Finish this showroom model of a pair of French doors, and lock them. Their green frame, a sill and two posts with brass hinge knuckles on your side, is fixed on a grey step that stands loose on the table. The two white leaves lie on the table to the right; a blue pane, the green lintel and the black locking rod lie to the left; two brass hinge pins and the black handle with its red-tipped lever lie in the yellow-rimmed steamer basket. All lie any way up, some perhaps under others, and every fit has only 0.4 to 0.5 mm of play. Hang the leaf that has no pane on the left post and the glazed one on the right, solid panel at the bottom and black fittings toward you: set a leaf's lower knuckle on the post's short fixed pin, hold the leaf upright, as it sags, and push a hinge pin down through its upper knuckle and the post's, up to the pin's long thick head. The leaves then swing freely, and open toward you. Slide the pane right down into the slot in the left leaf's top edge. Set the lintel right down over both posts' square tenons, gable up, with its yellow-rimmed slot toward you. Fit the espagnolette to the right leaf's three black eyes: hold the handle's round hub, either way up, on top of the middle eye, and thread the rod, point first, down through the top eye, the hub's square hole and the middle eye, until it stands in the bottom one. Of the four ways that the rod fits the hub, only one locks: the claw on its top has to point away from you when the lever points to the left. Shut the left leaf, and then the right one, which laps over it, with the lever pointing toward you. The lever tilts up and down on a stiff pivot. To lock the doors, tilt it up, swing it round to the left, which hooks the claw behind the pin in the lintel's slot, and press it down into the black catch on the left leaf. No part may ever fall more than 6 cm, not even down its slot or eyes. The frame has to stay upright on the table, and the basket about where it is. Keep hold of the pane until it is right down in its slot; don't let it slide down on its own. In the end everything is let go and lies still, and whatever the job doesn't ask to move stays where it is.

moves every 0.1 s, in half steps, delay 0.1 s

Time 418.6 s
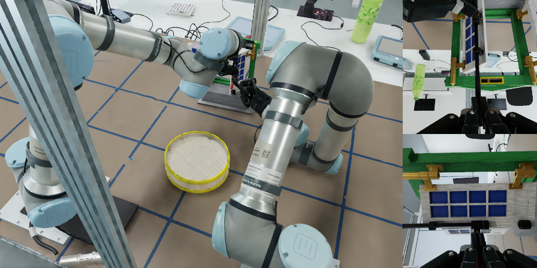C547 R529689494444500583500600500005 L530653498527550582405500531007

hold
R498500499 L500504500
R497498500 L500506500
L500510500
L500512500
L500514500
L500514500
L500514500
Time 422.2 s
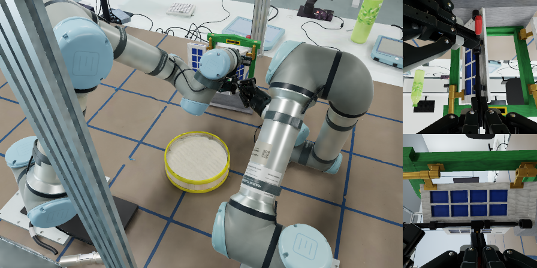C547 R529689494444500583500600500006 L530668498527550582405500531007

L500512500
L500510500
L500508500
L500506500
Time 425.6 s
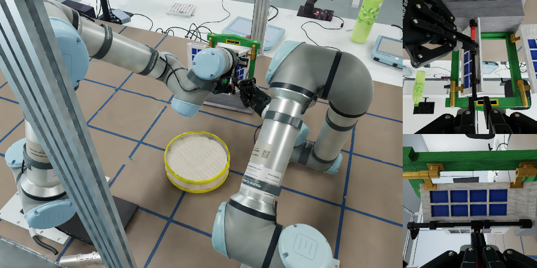C547 R529689494444500583500600500005 L524661488526553581405500531015

L396478603447498518500
L395488637443498516500
L397498657442498518485
L397504665440498517485
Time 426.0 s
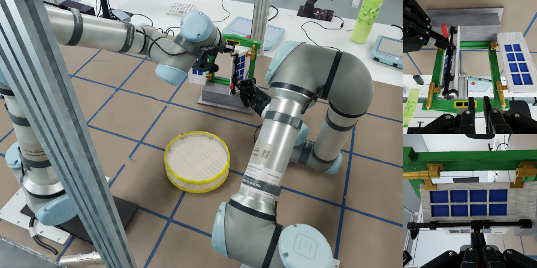C547 R529689494444500583500600500005 L512658497521570568405500530015

L400514668442498518485
L403524665442498518490
L421548635446500516495
L436566606451500513500
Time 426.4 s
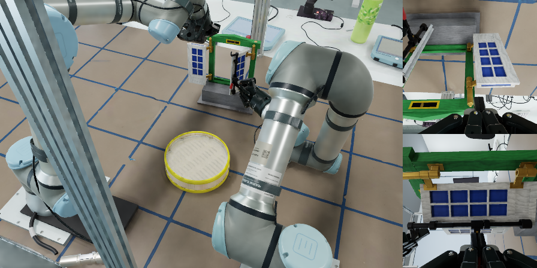C547 R529689494444500583500600500005 L501660517515586549404500529000

L458572569465500509500
L474572541476500506500
L480552504486500504500
L483536477493500502500
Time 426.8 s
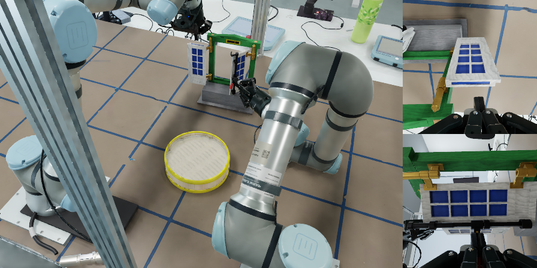C547 R529689494444500583500600500005 L495668527510593535404500529000

L484520451
L487512433
L499504422
L510500416
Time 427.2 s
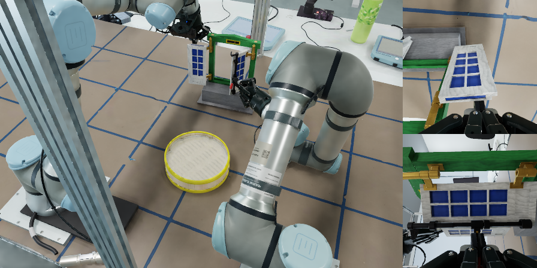C547 R529689494444500583500600500005 L493671523510594533404500529000

L526500416
L539500420
L552500429
L564500436
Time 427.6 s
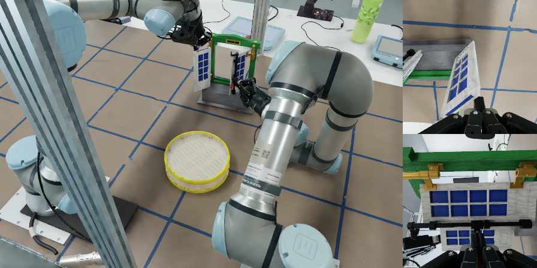C547 R529689494444500583500600500005 L495671513510594533404500529000

L573500450
L581500462
L585500482
L589500496
